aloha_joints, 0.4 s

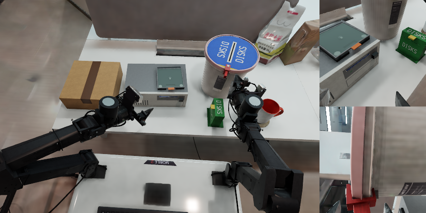R joints -2 58 25 34 -5 90, 363 -304 250, 100 4 -1, -1 0 -100, 37. L joints -49 48 33 -4 -3 2, 230 71 224, 66 -67 -34, -71 -70 0, 68. Camera -186 -9 864, 54 3 -84, 6 -100 1
[-0.853, 0.842, 0.583, -0.063, -0.050, 0.034, 0.78, -0.042, 1.011, 0.432, 0.596, -0.092, 1.570, 0.42]

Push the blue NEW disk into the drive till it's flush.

[-0.853, 0.842, 0.583, -0.063, -0.050, 0.034, 0.79, -0.042, 1.013, 0.433, 0.607, -0.067, 1.571, 0.43]
